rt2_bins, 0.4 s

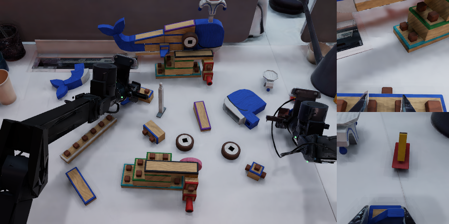R 585 -378 19, 86 -16 -49, -18 -98 0, 31. L 667 115 53, 81 -33 -48, -37 -93 0, 33. Camera 6 2 707, 64 0 -77, 1 -100 1

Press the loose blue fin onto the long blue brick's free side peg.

0 128 128 128 128 128 128 201 127 129 134 127 125 128 124
